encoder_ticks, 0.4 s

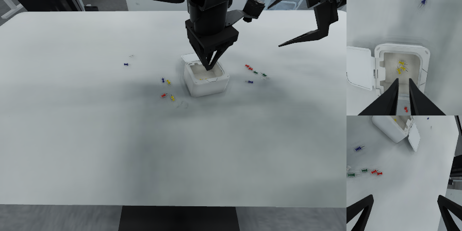R joints -87 55 74 -83 21 62 -53, 606 -254 111, 13 74 -66, 61 47 64, 99. L joints 101 -13 -98 103 102 17 -70, 497 -59 74, 6 -19 -98, -94 -33 1, 16. Torso joints 160. Base. Camera 216 23 288, 51 1 -86, 1 -100 -1
1058,2679,2890,1104,2284,2749,1449,99,3201,1896,928,3215,3212,2237,1249,16,160,0,0,2048

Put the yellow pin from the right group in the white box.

1058,2679,2890,1104,2284,2749,1449,100,3205,1896,930,3212,3214,2237,1246,16,160,0,0,2048
